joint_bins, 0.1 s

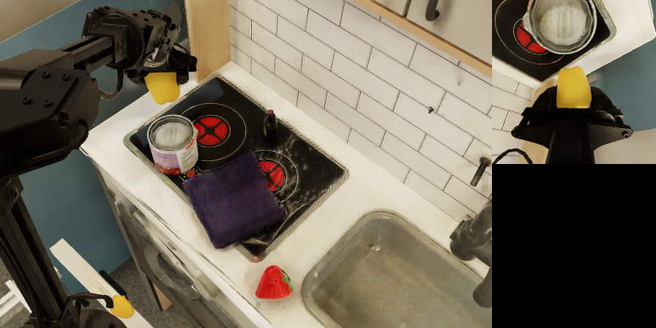R joints 34 8 21 18 31 -27, 299 227 96, 32 37 -87, -74 67 1, 43. Camera 14 -201 595, 42 39 -82, 69 -73 0

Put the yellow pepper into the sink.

113 119 134 130 134 123 155
